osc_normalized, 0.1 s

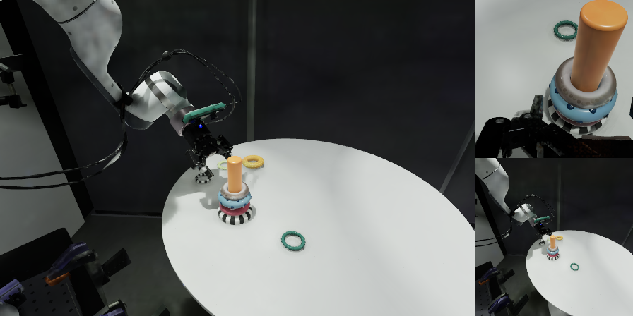R 581 -12 124, 5 -77 -64, -100 -7 0, 87. Camera 193 -485 512, 60 64 -49, 72 -69 -2

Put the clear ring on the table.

[-0.013, -0.008, 0.005, -0.002, 0.000, -0.008, -1.00]
